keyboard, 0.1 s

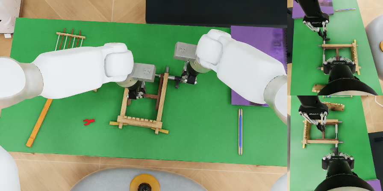R 131 1183 379, -19 98 2, 16 1 99, 16. L 1 1180 323, 25 97 -4, -18 0 -98, 11. Camera 1461, 0 97 26, 100 0 0

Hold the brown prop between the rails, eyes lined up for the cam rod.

R> x16 L> x11
